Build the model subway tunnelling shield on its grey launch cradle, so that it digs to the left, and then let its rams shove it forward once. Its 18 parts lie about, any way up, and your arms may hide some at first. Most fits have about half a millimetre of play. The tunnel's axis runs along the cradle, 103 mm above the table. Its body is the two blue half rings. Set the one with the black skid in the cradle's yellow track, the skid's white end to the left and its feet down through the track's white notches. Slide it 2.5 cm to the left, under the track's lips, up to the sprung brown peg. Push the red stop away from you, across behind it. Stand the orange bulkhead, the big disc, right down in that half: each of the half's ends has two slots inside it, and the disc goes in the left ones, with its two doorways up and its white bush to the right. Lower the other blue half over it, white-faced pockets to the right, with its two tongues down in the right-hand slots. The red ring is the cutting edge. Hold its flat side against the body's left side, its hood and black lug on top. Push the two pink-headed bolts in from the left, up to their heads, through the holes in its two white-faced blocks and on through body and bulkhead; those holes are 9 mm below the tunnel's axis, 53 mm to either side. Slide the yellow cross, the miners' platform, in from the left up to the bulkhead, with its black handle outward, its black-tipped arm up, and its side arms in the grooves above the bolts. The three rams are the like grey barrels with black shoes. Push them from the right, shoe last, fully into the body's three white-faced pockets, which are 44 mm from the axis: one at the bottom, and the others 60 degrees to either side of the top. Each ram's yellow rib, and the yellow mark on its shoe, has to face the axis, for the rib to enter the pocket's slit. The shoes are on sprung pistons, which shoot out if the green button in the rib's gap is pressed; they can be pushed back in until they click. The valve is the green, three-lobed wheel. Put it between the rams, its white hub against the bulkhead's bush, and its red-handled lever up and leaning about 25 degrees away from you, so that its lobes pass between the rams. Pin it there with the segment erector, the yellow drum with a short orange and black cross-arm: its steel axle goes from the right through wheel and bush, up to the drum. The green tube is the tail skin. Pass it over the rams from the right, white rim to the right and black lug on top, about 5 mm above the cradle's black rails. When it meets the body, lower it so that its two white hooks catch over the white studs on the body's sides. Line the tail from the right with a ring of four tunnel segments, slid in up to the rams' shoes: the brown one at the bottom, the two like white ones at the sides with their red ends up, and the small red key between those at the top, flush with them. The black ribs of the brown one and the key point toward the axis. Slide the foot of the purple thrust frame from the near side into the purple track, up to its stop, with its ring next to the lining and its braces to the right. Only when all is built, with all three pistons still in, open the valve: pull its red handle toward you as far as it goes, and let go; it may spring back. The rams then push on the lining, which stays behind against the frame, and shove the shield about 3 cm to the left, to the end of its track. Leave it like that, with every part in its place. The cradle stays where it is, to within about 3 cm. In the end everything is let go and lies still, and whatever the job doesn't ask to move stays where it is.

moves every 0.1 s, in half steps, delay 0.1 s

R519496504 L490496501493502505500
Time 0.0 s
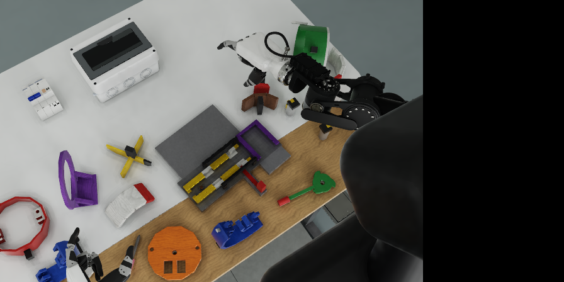C565 R512745409428565477435448555091e611712357 L446738305534472590406492533096e472700201

R537492507504500500500 L479492504486504513500
R562488512507500499500 L467486506478504522500
R576486513508498498500 L461484508475506525500e481468494
R594482516509500496500 L447478509472508534500e476462498
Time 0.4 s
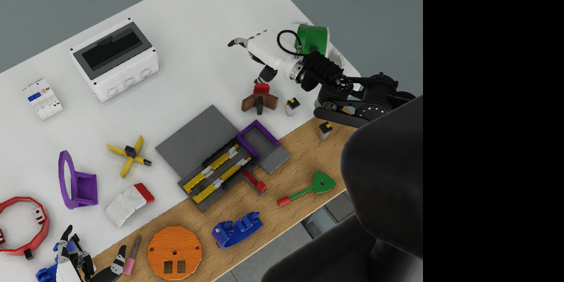C565 R520743410428566478435446553091e618710356 L441736306538487592408486536096e468695201

R608480517509500496500 L442486504468508537500
R620476519509500496500 L428474510467508543500
R628476521510502494500 L417466513466508548500
R628474521511504492500 L422466512466506545500
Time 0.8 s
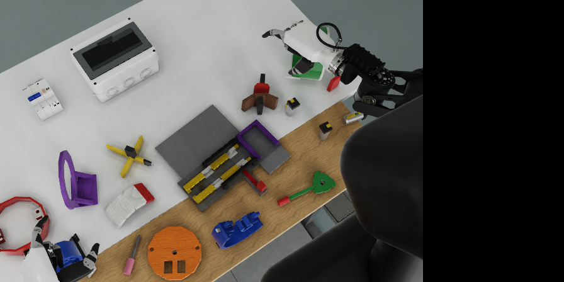C565 R541738413429568482434444549091e636702354 L427731306542518589416472546096e461685202

R627474519512504491500 L432468510468506541500
R618476514510504490500 L448472510471506536500e480458516
R611480510509504489500 L454478509472504533500e486468513
R596482508508502491500 L465484505478502527500
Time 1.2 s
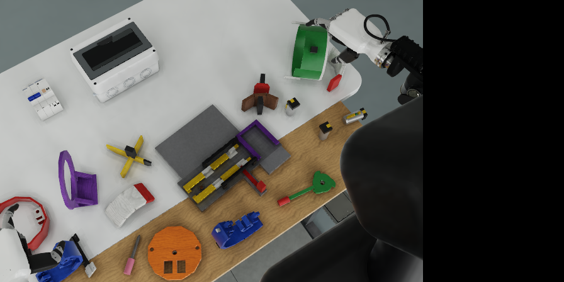C565 R565732417432572489432443546091e651689348 L414725308536549580427462556096e454674206

R588484510508502491500 L468482505483502522500
R573486509507504492500 L480488503490502513500
R564488508507504492500 L492494502
R535494503503502495500 L498500499
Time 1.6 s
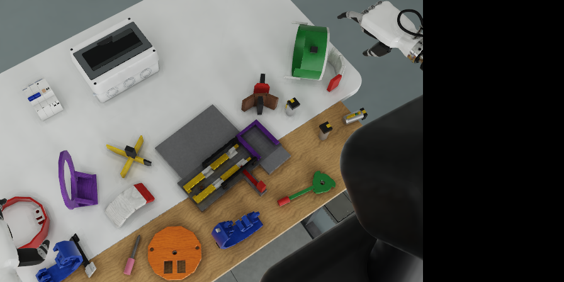C565 R581729419435576494431444545091e656677344 L409722308530560574433459561096e453670208

R515500502
hold
hold
hold
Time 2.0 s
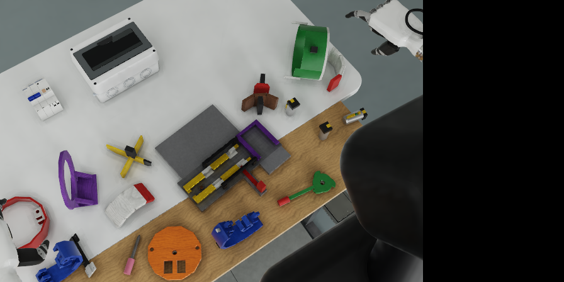C565 R584728419436577495430445545091e657674344 L409722308530561574433459561096e453670208

hold
L502506497502494492460
L503514495504490484460
L507524492507484474468
L508530491510480469488
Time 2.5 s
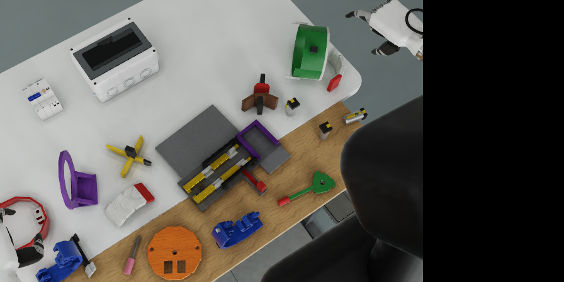C565 R584728419436577495430445545091e657673344 L409724307531557576427463557052e453671207

L513540485512476463494
L513544480513470457500
L515552477515466453500
L518556476516464451500
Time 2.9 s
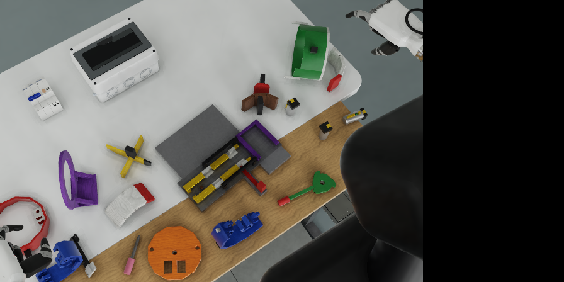C565 R584728419436577495430445545091e657673344 L412732304529541586410481539042e456677205

L519560474514462451500
L519560474513460452500
L520562477512462450500
L522564478513464448500e543562489
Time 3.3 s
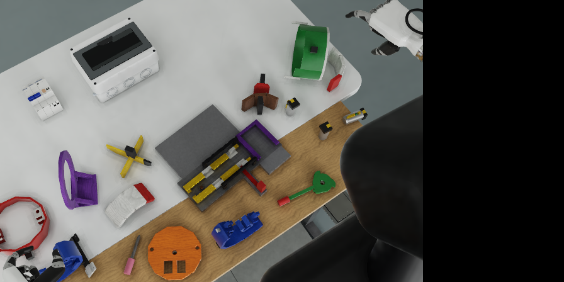C565 R584728419436577495430445545091e657673344 L416745298515525596401511512042e461686203

L519562479512464450500e545562493
L524566477513462448500
L521554479514464451500
L516548479514464455500
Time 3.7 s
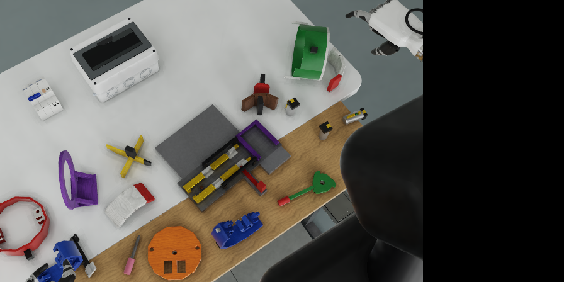C565 R584728419436577495430445545091e657673344 L422757294496514599411545490042e468696202

L513542482513466461500
L512538486512470466500
L509532496511474472500
L507530504510476474500e528538516
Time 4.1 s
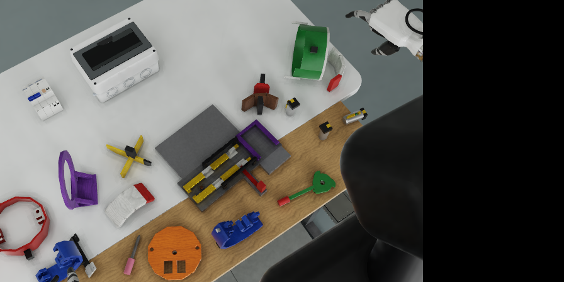C565 R584728419436577495430445545091e657673344 L425764291477508597430568478042e474703202

L501520523508484482500e515538527
L496516537507490488500
L496504528506494494500
L499500513
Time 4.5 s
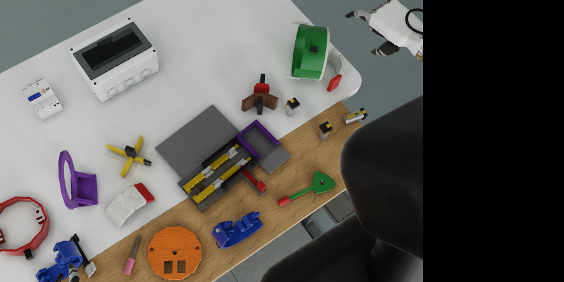C565 R584728419436577495430445545091e657673344 L425768295468507594441576474042e477709206

L503500504
hold
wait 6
L495500513
L490500526
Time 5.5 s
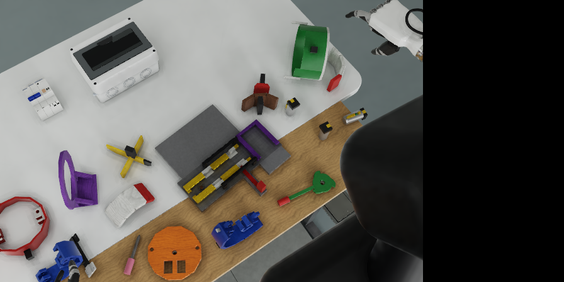C565 R584728419436577495430445545091e657673344 L426768296467507594442577474041e476710208

L488500534
L488500534
L489500528
L492500523
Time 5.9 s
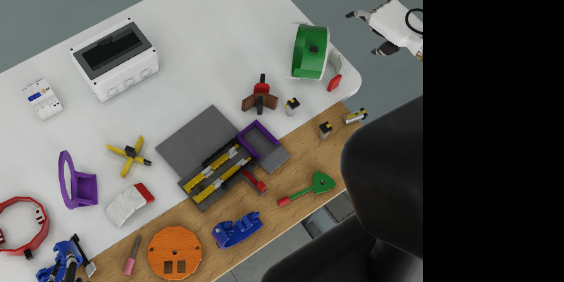C565 R584728419436577495430445545091e657673344 L423768302467506594442577474041e474712212

L496500511
L498502503
L500502500
hold
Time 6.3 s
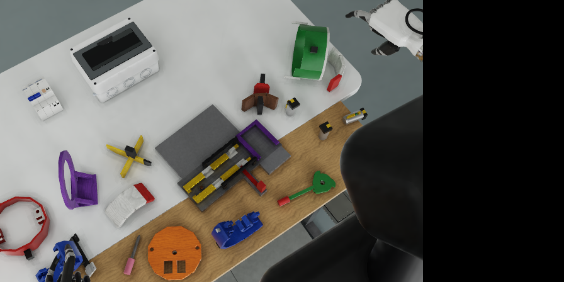C565 R584728419436577495430445545091e657673344 L423768304467506594442577474041e473712215

L500502500498502499460
L501502498498502499460
L498500499500502500480
L500500500500500500480
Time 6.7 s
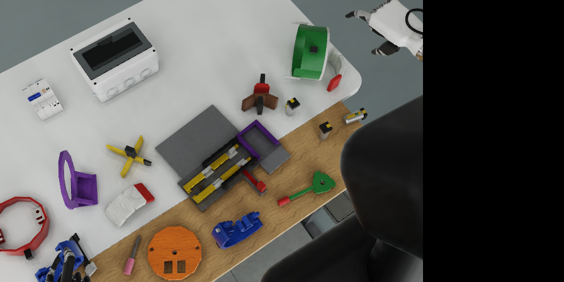C565 R584728419436577495430445545091e657673344 L423768304467507594442577474024e473712215

L499500497499500502480
hold
hold
hold
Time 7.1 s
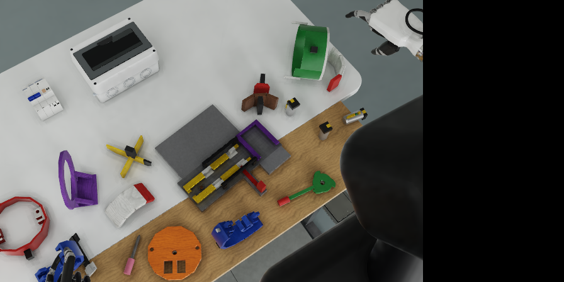C565 R584728419436577495430445545091e657673344 L423768304468507594442577474025e472712214

hold
L500482500
L500462500
L513444510505508507490
L527440517508514514490
L559460531511526522490
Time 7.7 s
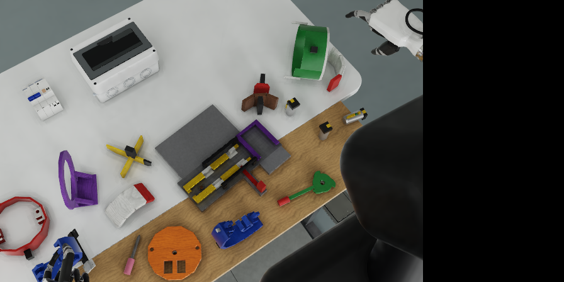C565 R584728419436577495430445545091e657673344 L424761305471504595438575478025e472710212

L583480544513534530490e522504485
L607496551512538527490
L612496554511538525490
L612496558505538524490
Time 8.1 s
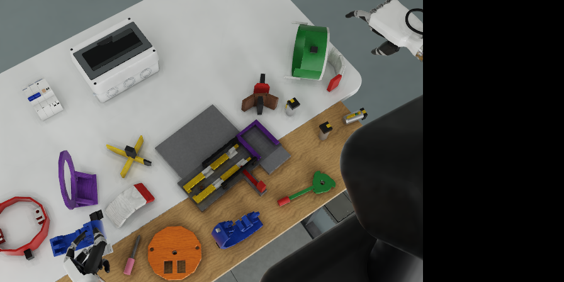C565 R584728419436577495430445545091e657673344 L441758314496493600421562501025e474710210

L610494562498538524490
L605484570494538527490e495524541
L603480574493540528490e492526551
L612478574496544523490
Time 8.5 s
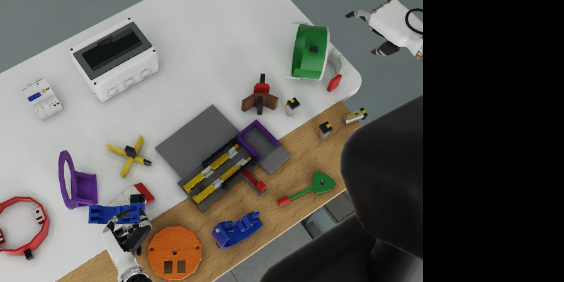C565 R584728419436577495430445545091e657673344 L462758325525500597414546522025e473713216

L608474574499546522490
L607478571501548523490
L610484566502550524490
L605492561504548525490
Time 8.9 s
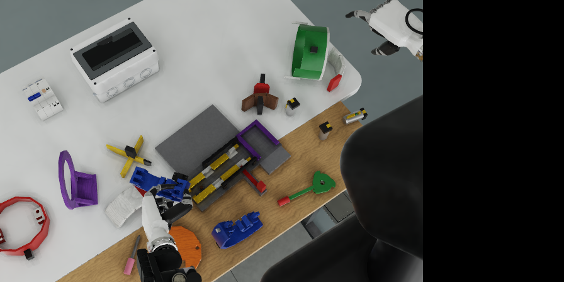C565 R584728419436577495430445545091e657673344 L484757337555510583420534549025e469716228

L601496561507544529490
L591500555509536528490
L584500551511530525490
L572508543509524521490
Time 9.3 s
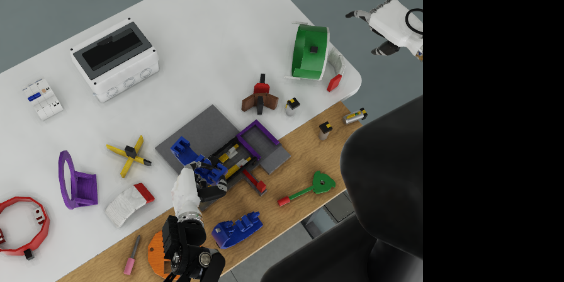C565 R584728419436577495430445545091e657673344 L501758348574522564433517572025e469718242

L564514538508522518490
L544522527508514511490
L529528518506508506490
L513518510
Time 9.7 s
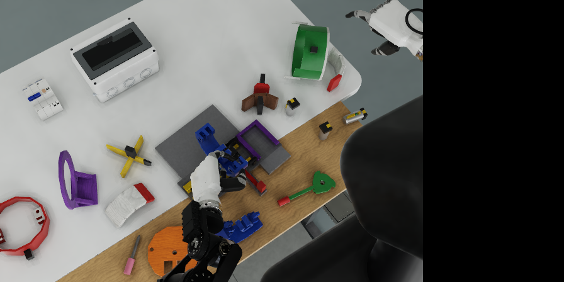C565 R584728419436577495430445545091e657673344 L511763354579528555441506581025e472720250

L506502506
L504494505
L503494504
L503494504
L501494503
L501496503
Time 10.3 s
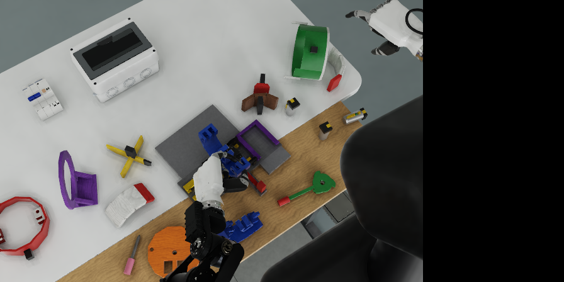C565 R584728419436577495430445545091e657673344 L512765354579528555442505581025e473721251

hold
hold
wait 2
L501510498
L504518497498500499490
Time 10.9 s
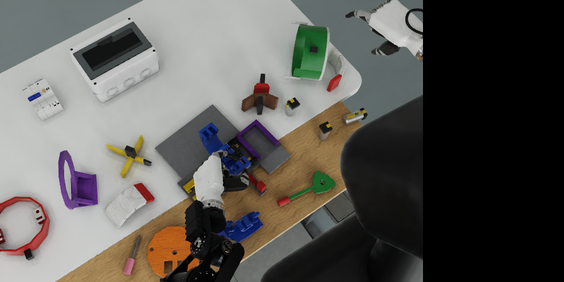C565 R584728419436577495430445545091e657673344 L512764355579528555442505581025e473721251

L506526494
L507528492497502496490
L504522493
L502516497
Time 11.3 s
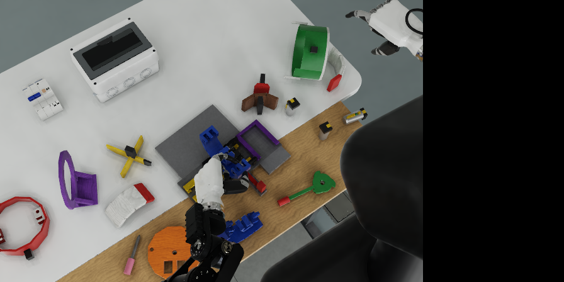C565 R584728419436577495430445545091e657673344 L513768354579527554442506581025e474722251

L504512497e493496508
L504512497e493496508
L497514496
L495516497
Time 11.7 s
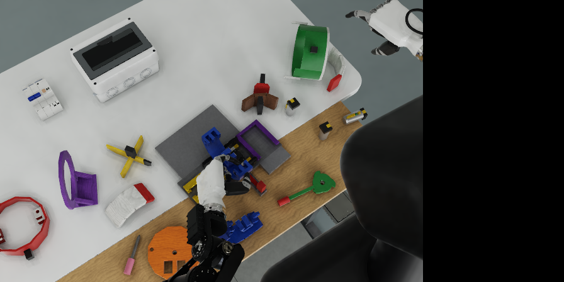C565 R584728419436577495430445545091e657673344 L514770354580526554443506582025e474721252

L495512497
L498504499
L498504499
L498504499
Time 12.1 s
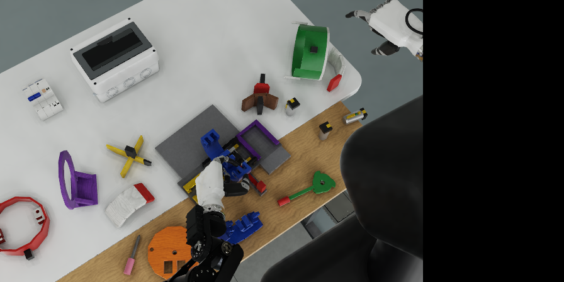C565 R584728419436577495430445545091e657673344 L513771354580527554443506582025e474721252

L498504499
L498504499
L498502499
L497502498
L498502499
L498502499
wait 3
L495502497498500499507
L493500496
L489500491
L485500487
L484500484
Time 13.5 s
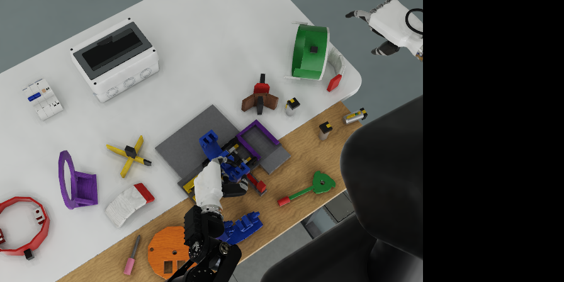C565 R584728419436577495430445545091e657673344 L512771353580527554443507582025e473721251

L481500485
L481500485
L480500487
L484500491
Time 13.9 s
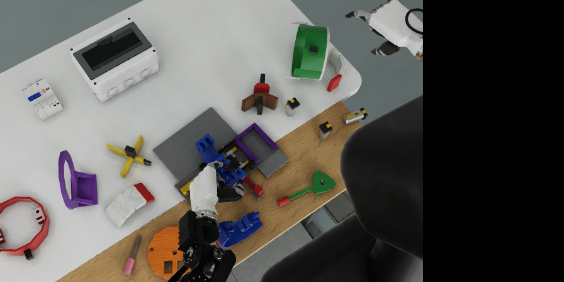C565 R584728419436577495430445545091e657673344 L510771350580527553443508582025e472720249

L490500497
L493500501
L493500501
L493500501
L493500501
L493500501
L493500501
L493500501
L493500501
L493500501
L493500501
L493500501
L497500501498498503500
L501500503496498507500
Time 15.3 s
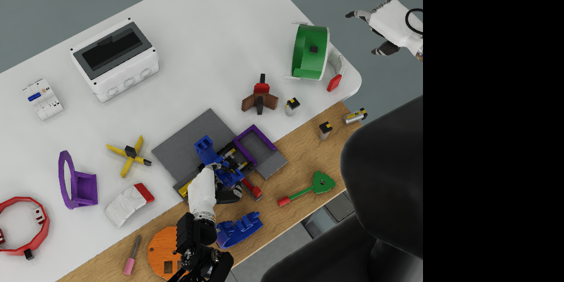C565 R584728419436577495430445545091e657673344 L509771350580527553443508582025e471720248

L498500503497498505500
L495500502
L493498501
L493498501
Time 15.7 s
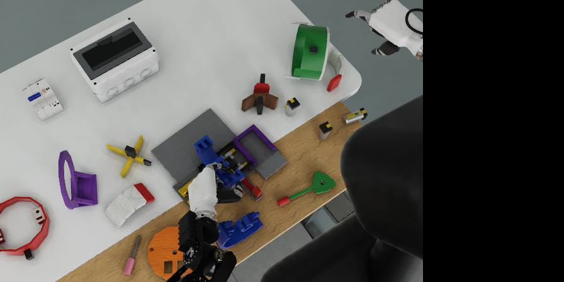C565 R584728419436577495430445545091e657673344 L509771350579530553443508582025e471720248

L494498499
L495496497
L495498497
L495500497
L494500499
L492500498
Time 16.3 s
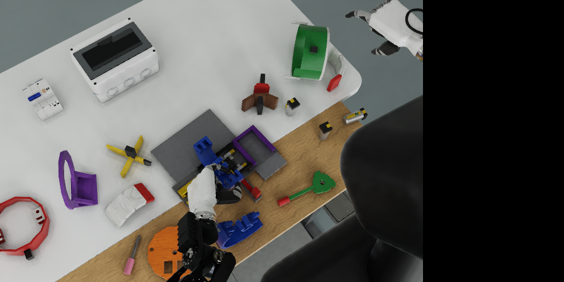C565 R584728419436577495430445545091e657673344 L509771349579530553443508582025e470720248

L491500500
L491498500
L493498501
L494498499
